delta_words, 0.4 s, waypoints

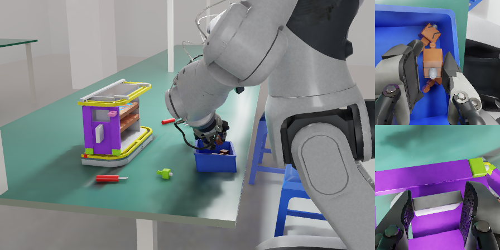R 34 313 1297, -32 83 -46, -16 -53 -83, 45. L 87 381 1129, 33 64 69, 92 -38 -8, 17. Camera 452, 0 29 96, 100 0 0

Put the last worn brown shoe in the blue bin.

R right 0 tipaway 0 close 45 L right 1 down 14 away 3 tipaway 0 open 19
